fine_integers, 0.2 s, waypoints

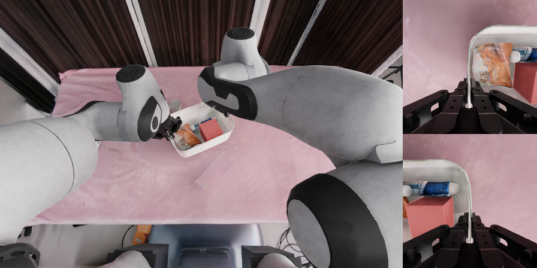R 552 -93 153, -12 2 -99, 41 -91 -7, 4. L 453 120 154, -6 -11 -99, 43 -90 7, 4. Camera 154 -23 866, 40 4 -92, 1 -100 -3
55167,-9329,15254,-30188,-6597,1797,409,45257,12004,15375,29723,6648,-1325,379

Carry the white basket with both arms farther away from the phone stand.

54947,-9782,15280,-30208,-6577,1765,0,44862,11749,15194,29736,6655,-1324,24
